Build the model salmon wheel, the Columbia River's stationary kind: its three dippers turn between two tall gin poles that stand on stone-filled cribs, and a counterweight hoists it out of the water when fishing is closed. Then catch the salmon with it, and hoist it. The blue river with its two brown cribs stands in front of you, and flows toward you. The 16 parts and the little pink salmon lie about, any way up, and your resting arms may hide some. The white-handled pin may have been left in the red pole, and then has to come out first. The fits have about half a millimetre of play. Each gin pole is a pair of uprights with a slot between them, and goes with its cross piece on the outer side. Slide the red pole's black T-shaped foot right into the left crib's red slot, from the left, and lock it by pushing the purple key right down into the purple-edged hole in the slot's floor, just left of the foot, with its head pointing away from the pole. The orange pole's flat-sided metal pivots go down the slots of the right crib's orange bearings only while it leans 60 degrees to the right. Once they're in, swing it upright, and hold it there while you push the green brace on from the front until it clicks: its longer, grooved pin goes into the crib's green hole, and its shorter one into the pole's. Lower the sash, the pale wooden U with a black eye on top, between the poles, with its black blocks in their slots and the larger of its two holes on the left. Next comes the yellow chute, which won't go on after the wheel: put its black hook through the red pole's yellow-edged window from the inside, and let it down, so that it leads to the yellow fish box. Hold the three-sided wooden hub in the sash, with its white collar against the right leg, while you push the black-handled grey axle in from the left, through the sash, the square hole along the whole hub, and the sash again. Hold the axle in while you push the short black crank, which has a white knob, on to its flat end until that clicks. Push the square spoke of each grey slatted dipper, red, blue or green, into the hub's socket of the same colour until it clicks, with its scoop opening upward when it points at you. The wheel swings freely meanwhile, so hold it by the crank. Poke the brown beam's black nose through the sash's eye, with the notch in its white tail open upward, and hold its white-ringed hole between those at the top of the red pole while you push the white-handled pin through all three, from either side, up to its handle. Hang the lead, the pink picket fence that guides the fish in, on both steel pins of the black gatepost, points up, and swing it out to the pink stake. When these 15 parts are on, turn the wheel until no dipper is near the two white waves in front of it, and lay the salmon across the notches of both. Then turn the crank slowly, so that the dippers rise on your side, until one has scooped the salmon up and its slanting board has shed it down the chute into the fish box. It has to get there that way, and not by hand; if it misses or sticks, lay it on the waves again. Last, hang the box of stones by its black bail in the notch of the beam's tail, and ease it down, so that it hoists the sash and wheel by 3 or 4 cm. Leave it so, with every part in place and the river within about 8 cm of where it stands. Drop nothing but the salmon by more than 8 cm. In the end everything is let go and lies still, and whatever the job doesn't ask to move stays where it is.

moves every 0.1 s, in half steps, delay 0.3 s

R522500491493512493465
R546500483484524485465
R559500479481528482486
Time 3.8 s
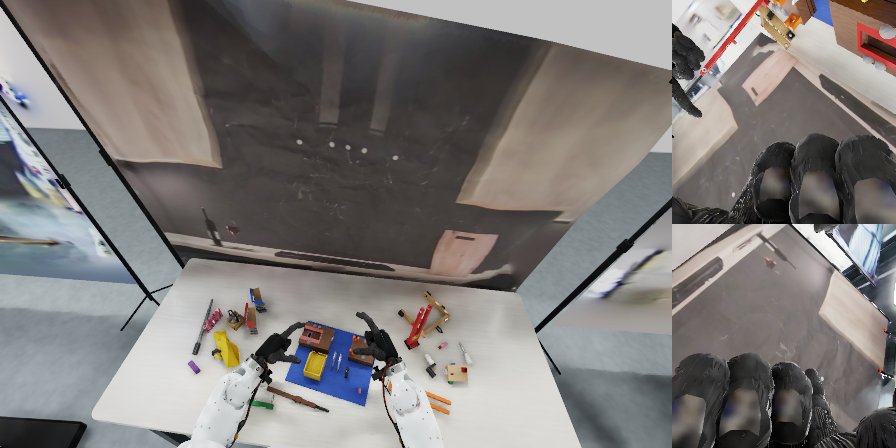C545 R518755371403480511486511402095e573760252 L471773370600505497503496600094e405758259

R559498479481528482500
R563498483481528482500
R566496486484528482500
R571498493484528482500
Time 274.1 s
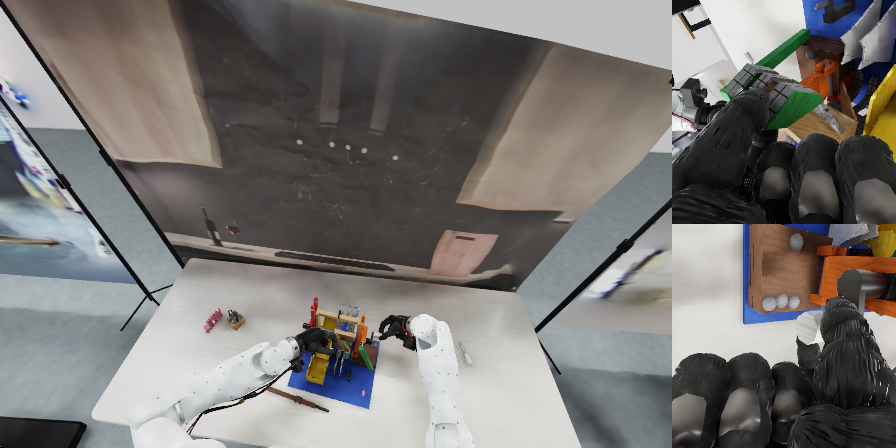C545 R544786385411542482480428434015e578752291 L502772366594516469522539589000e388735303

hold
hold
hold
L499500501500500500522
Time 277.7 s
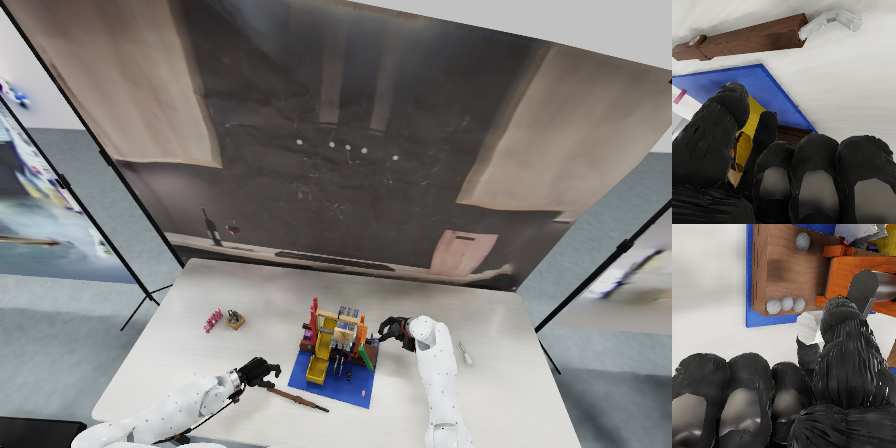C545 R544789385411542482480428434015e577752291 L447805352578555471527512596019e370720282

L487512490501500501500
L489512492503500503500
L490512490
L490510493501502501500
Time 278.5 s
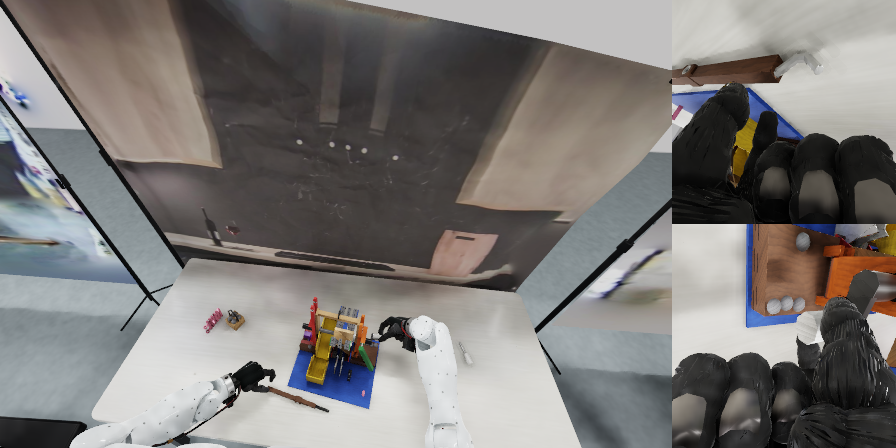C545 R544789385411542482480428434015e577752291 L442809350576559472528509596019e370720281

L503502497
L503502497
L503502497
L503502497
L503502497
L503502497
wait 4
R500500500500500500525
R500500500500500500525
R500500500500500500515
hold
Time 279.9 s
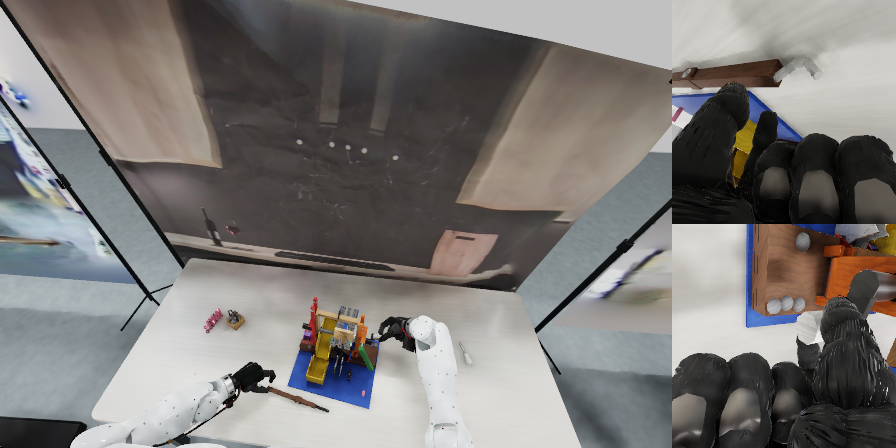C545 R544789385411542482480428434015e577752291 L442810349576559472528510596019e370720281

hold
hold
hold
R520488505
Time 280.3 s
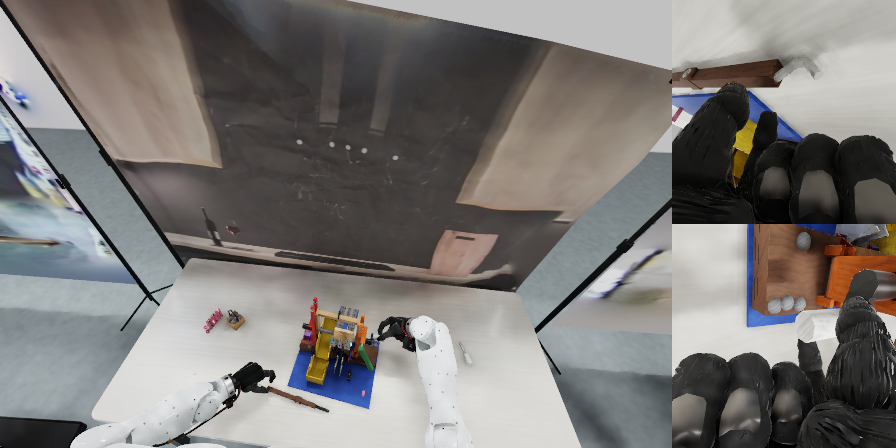C545 R544789385411542482480428434030e577752291 L442810349576559472528510596019e370720281

R544478509
R568478510504506496500
R577486507505512491500
R555494500504510493500
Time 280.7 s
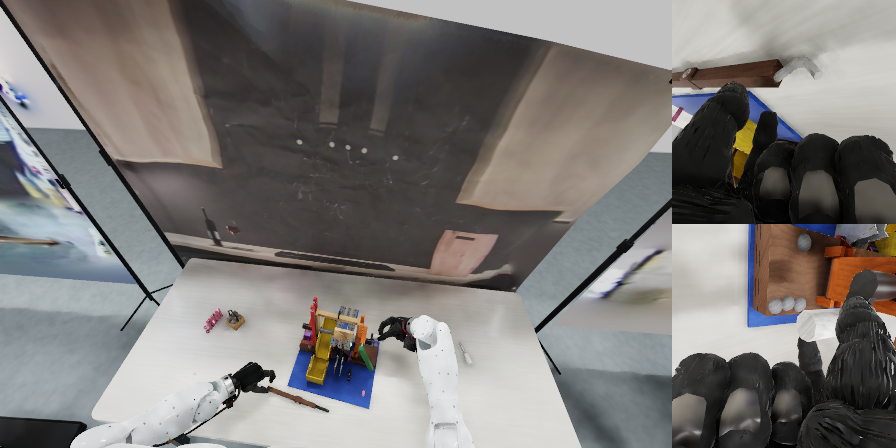C545 R546788386411541481481428434030e578751291 L442810349576559472528510596019e370720281

R554508493505514491500
R561518486508520486500
R559518482505518486500
R556518482507518487500
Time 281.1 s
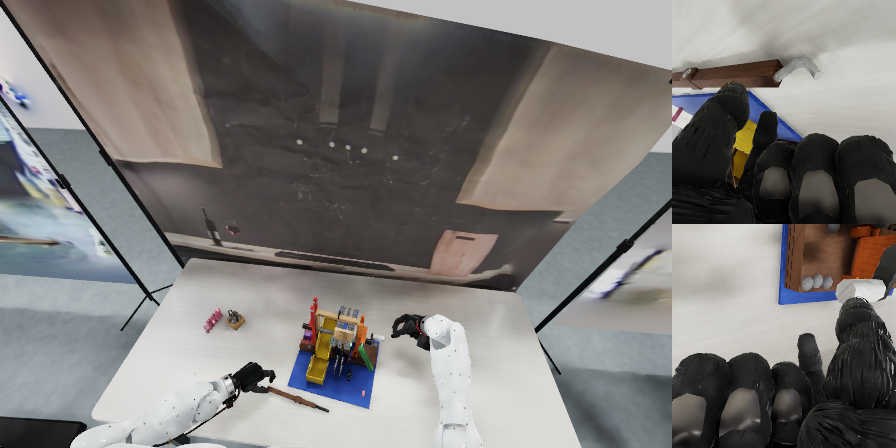C545 R558786387412546489473431433030e582750289 L442810349576559472528510596019e370720281

R565520484510520484500
R556520482508518486500
R555518480507518487500
R562520482508522486500
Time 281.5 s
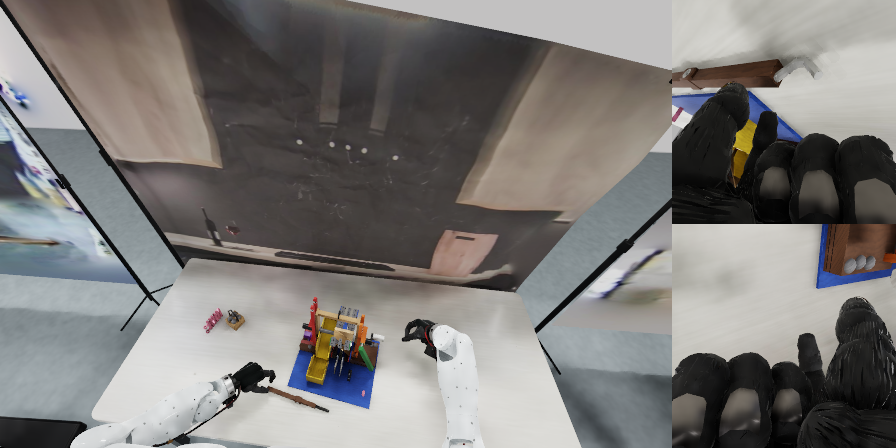C545 R570789385416555503457439434030e585751280 L442810349576559472528510596019e370720281

R558518483507518487500
R553520482507518487500
R563520483508522483500
R553520482507518487500
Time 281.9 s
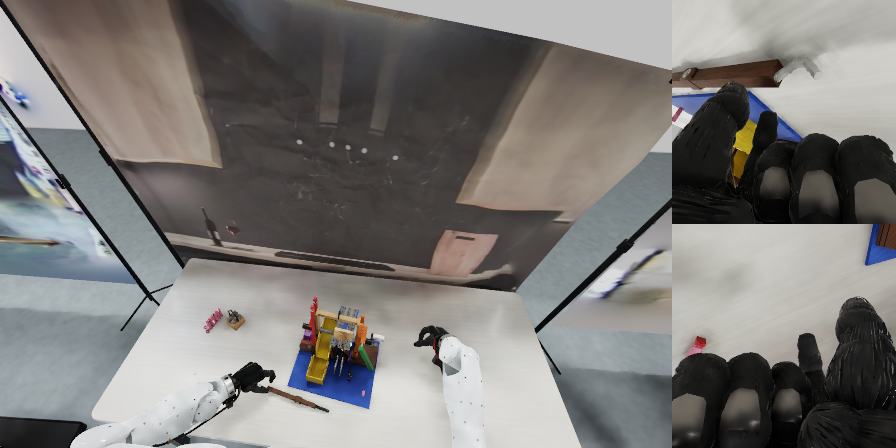C545 R582793382424562518443448437030e586753272 L442810349576559472528510596019e370720281

R551520482507518487500
R560522483508522486500
R551520485508518489500
R551520482508518489500
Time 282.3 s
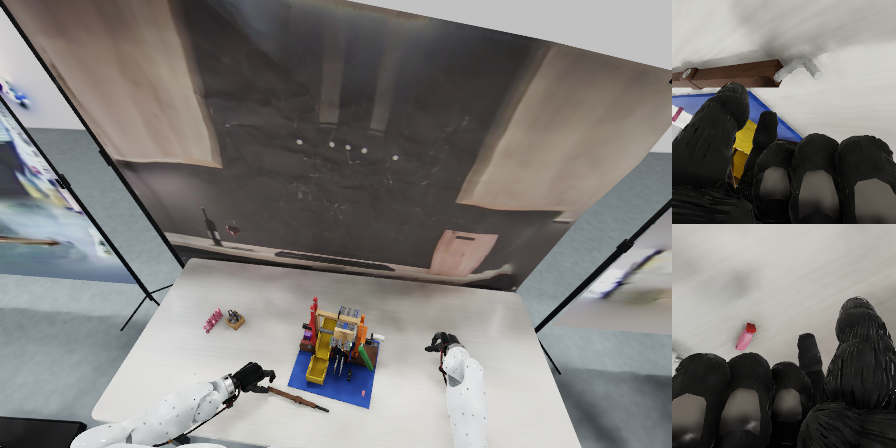C545 R594796379434568532429458443030e585754265 L442810349576559472528510596019e370720281

R560522480508522486500
R552522483505518489500
R552522483505518489500
R562522484508522486500
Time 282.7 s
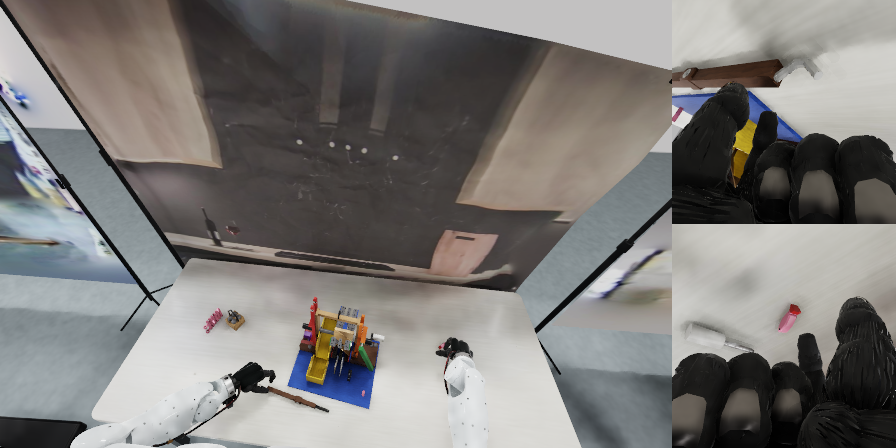C545 R606800377446571545418470451030e583755260 L442810349576559472528510596019e370720281

R552522483507520487500
R551524482508518489500
R555522483508518489500
R552522483505518489500
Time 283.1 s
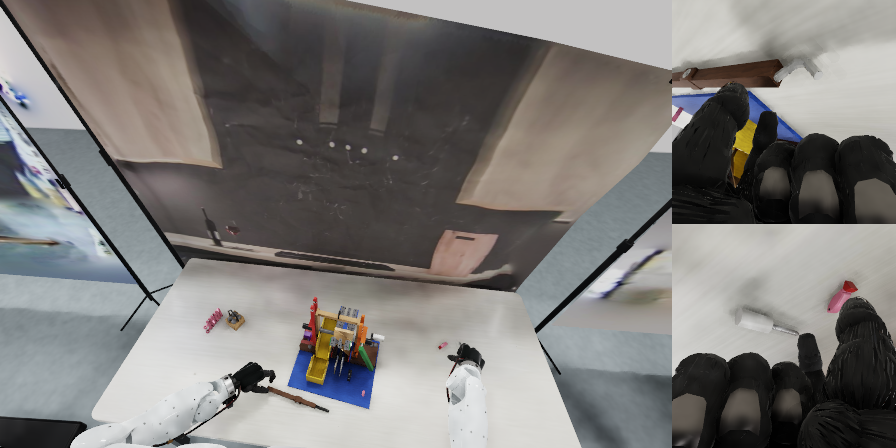C545 R616803374459573555411480460030e581757258 L442810349576559472528510596019e370720281

R528512491503512494500
R521510495504508496500
R525508497506510494500
R525510494503510494500
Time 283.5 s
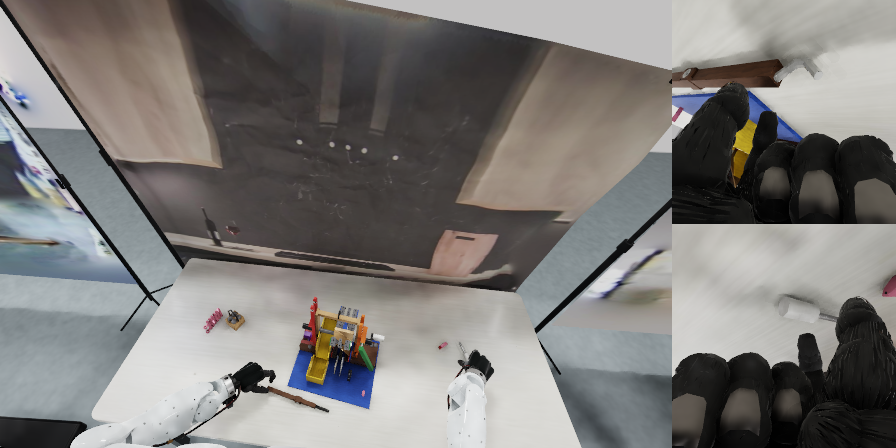C545 R627807371474573563405490472030e577759257 L442810349576559472528510596019e370720281

R521506495501508496500
R517504497503506497500
R514504497503506497500
R513506498503504497500
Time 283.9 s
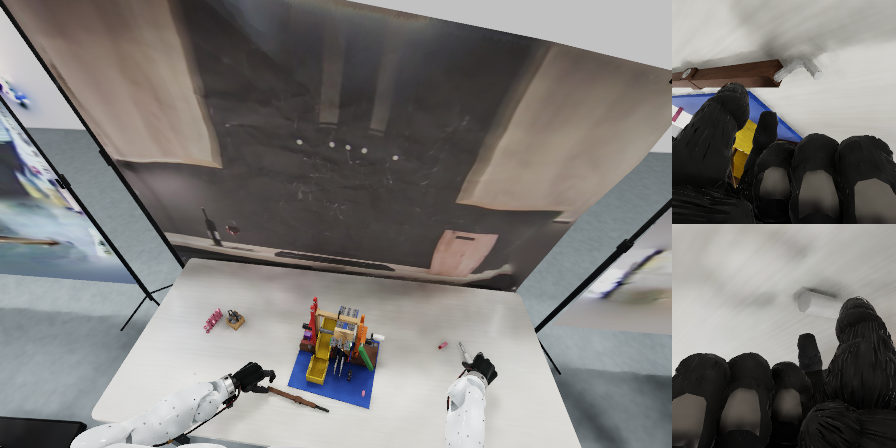C545 R632809370481572566403495477030e576759258 L442810349576559472528510596019e370720281

R514504497503504497500
R514504497503506497500
R508502500
hold
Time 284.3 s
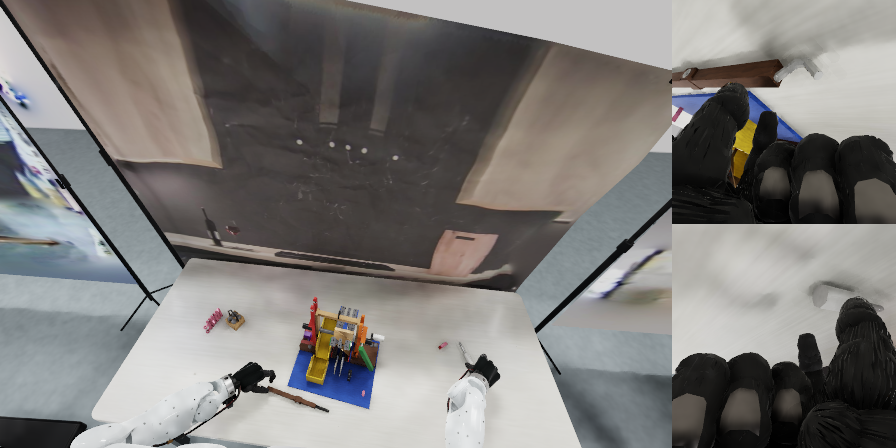C545 R635810369485572568402498481030e575760259 L442810349576559472528510596019e370720281

hold
hold
hold
R499514513500498500500 L514510494500500500507
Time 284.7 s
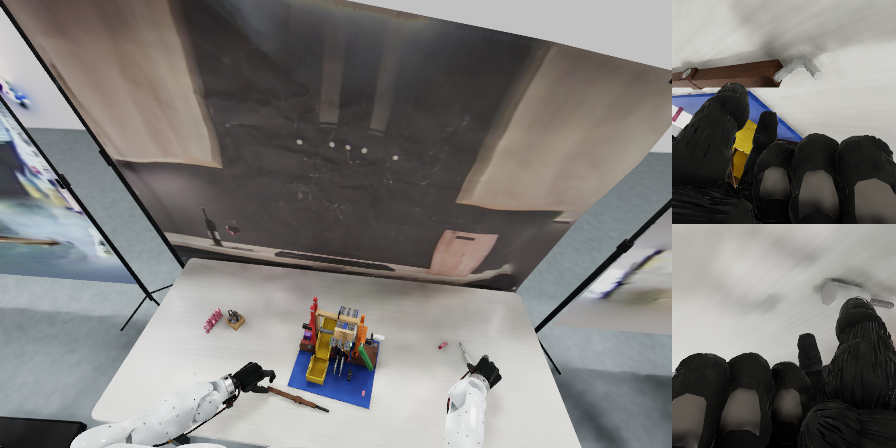C545 R636810369487571569402499482030e574760260 L442810349576559472528510596019e370720282

R496524521500496500500 L525520488501500501507
R492524523 L528520485
R493520521 L524514490
R493516519 L520512494
R493514516 L517512494
R495512514 L513512493
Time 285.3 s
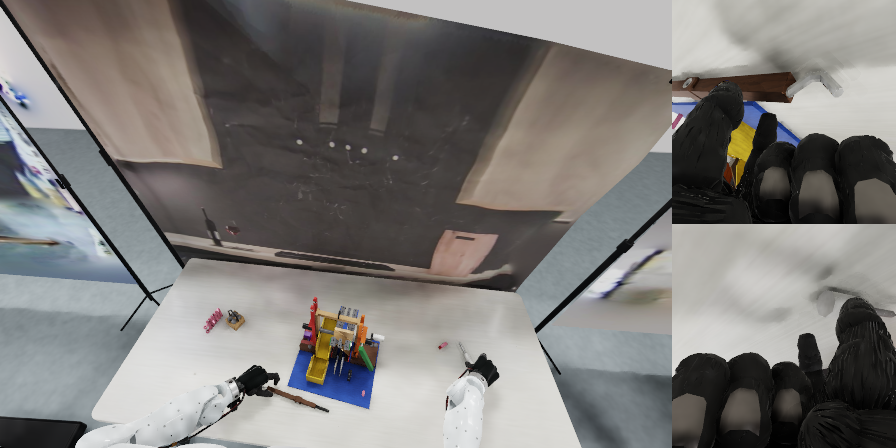C545 R636814372486571569402499481030e574760263 L446813347575560472528509596024e371723282

R495510511 L508508494
R493508510 L508508497
R495510511 L508508497
R493510513 L510510496
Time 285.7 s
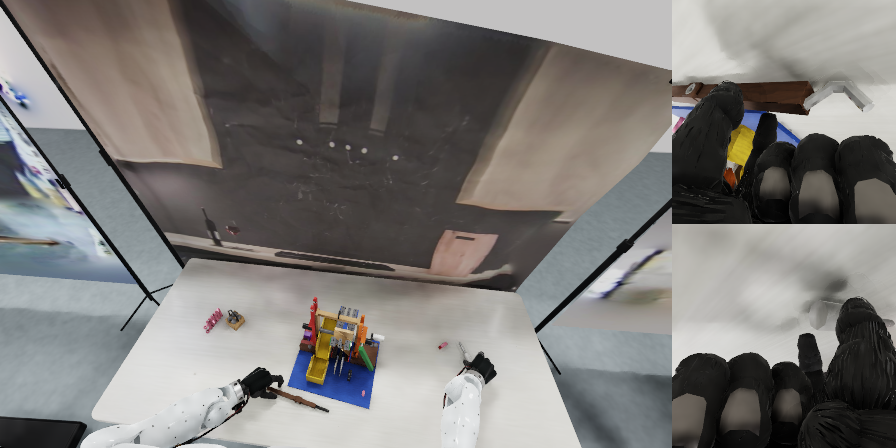C545 R636816375486571569402499481030e574760267 L449815346576559472528509596024e372725282

R495506509 L506506497
R496502504
hold
hold
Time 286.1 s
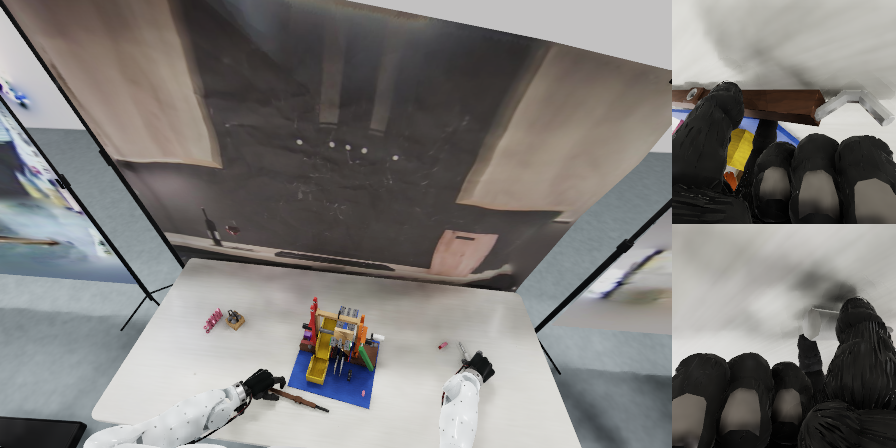C545 R636818376486571569402499481030e573760269 L451816346576559472528509596024e373726282

R499500501500498500467 L499502501501498499473
R499500501500498500467 L499502501501498499473
R501500499500500500489 L499502499500500500495
R501500499500500500490 L499502499499500501495
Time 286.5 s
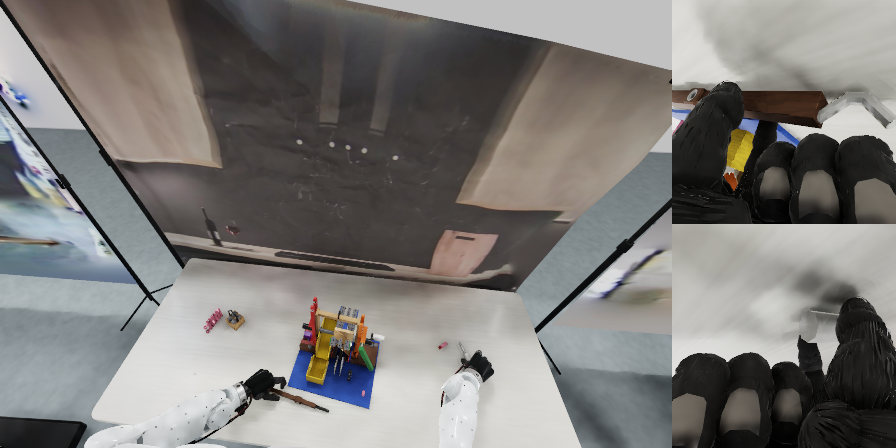C545 R635818377486571569402499481023e573760269 L452816346576559472528509596017e373727282

R501500499500500500490
R501492499 L499494499
R501484499 L499486499
R503468497 L499468499
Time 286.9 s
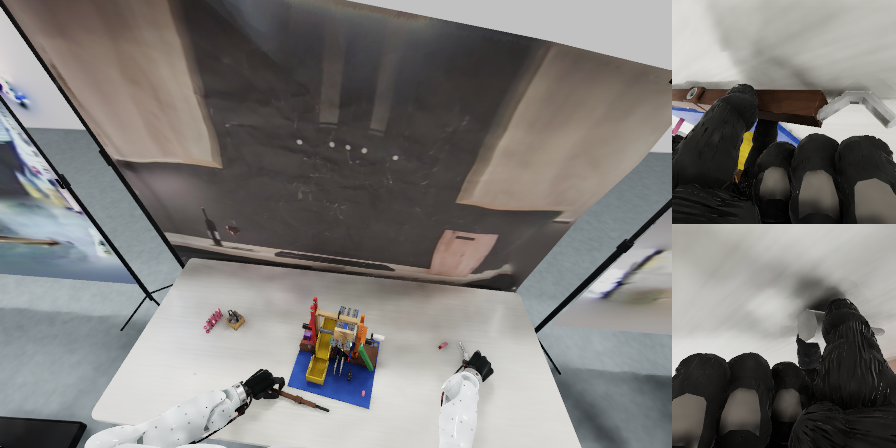C545 R635818377485571569402499480016e573760269 L452816346576559473527508596010e373726282

R506456497 L500454503
R506444497 L499442504
R506440497 L500438506
R504462498 L499460504
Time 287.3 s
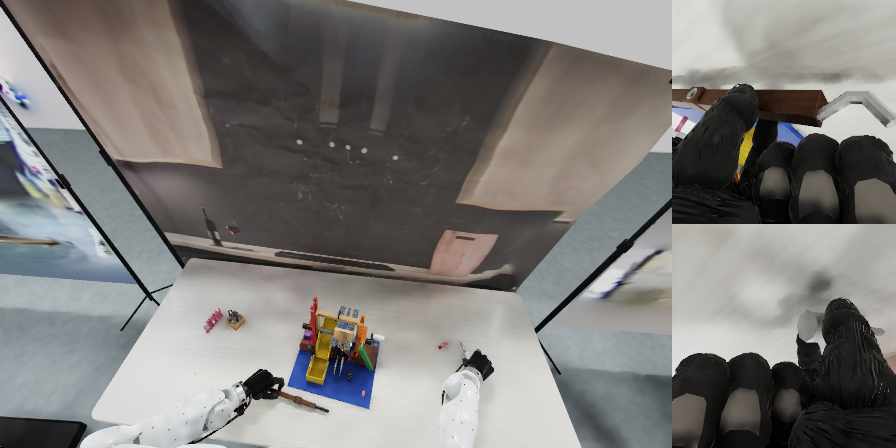C545 R634814377485571569402498480016e574760268 L451813345576559472527510596010e372724281

R504486498 L502484504
R503500497 L500496503
R503500497 L500496503
R503500497 L501496501
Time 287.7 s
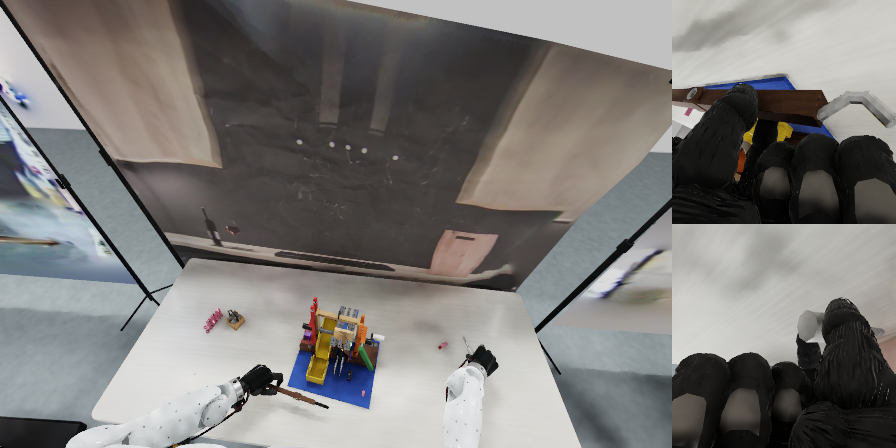C545 R635805377485570569402499480016e576759265 L451805345576559473527509596010e369718280

R503500497 L501496501
R503500497 L500496503
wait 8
Re527486492
Re552472486
Re563462486
Re563458492
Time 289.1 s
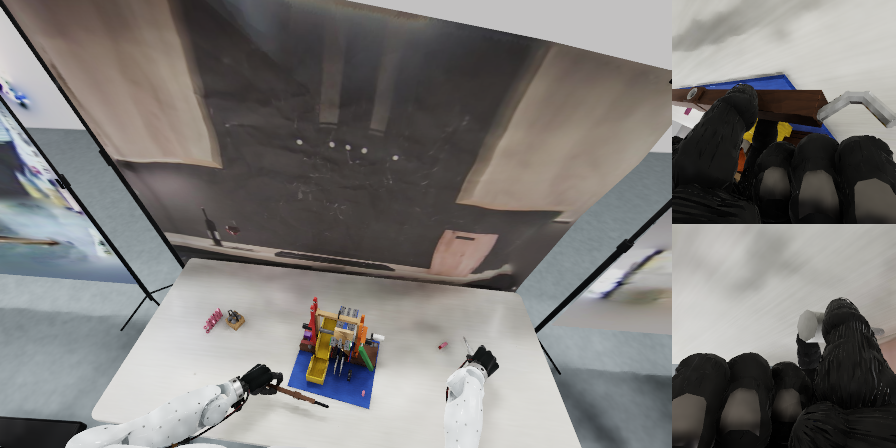C545 R635806377485570570402498481016e577759265 L451804346576559473527509596010e369718280

Re561456497
Re557452502
Re554450507
Re551448513
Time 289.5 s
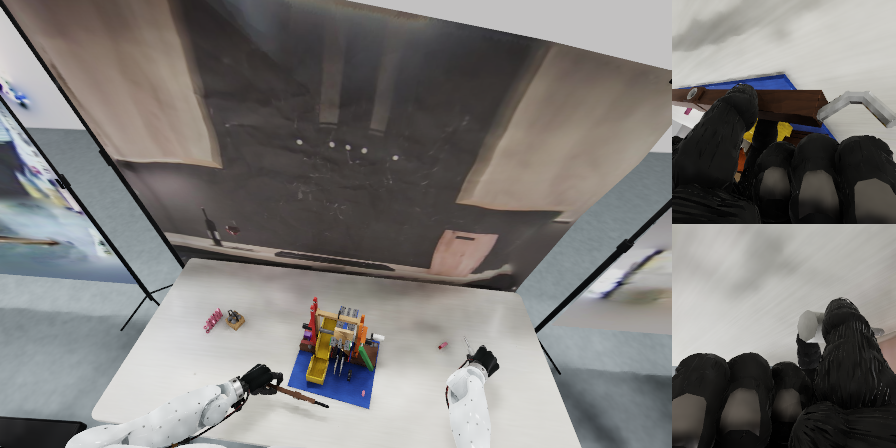C545 R635805377485570570402498482016e588752263 L451804346576559473527509596010e369718280

Re549444519
Re544442523
Re540442527
Re535442533
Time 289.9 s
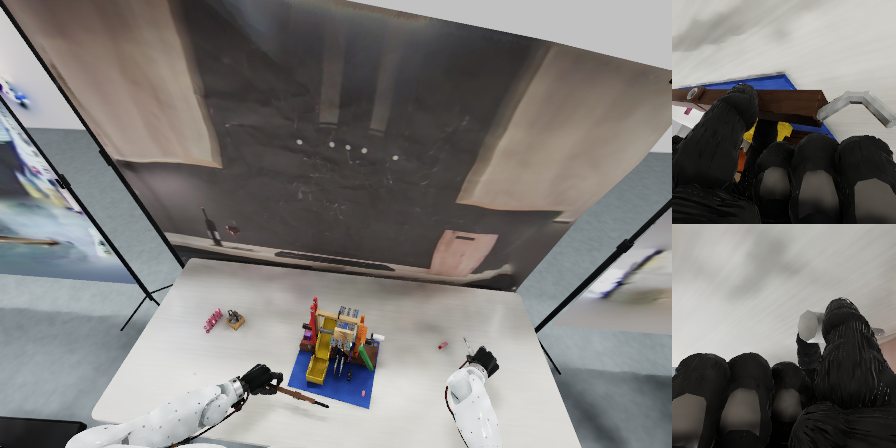C545 R635806376485570570402498481016e599742264 L451804346576559473527509596010e369718280

R500496503
R502496504
R499498504
hold
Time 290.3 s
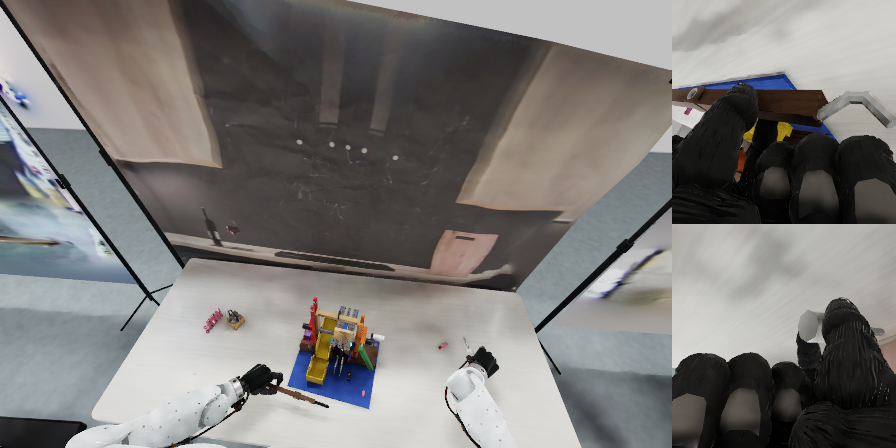C545 R635806376485571569402498481016e606732269 L451804346576559473527509596010e369718280

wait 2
R483476500500500508490
R466450498500502514490
R462432499500500514490
R476456499500500508490
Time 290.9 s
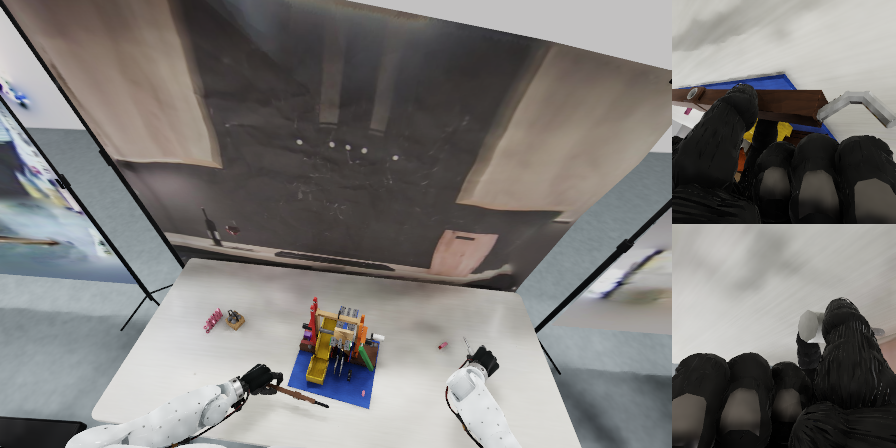C545 R634805377485571569402498481016e607729270 L451804346576559473527509596010e369718280

R474458498502500510490
R466450495500502514490
R462432499500500514490
R477454500500500508490
